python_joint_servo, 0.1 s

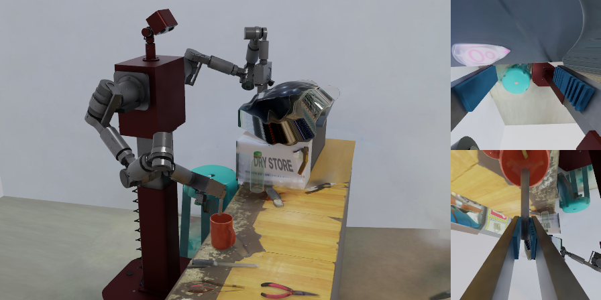R joints 150 -65 104 62 63 -115 -64, 449 -413 198, 28 77 -57, -94 35 1, 10. L joints -155 -62 121 -109 -79 137 -64, 360 388 312, 0 -3 -100, 0 -100 3, 74. Camera 947 -1740 862, -32 88 -34, 94 34 0
right.servo_j([2.618, -1.134, 1.816, 1.074, 1.104, -2.015, -1.114])
right.gripper.move(0.010)
left.servo_j([-2.714, -1.079, 2.120, -1.898, -1.387, 2.397, -1.121])
left.gripper.move(0.074)

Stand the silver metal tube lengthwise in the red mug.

right.servo_j([2.578, -1.137, 1.817, 1.047, 1.090, -1.975, -1.177])
right.gripper.move(0.000)
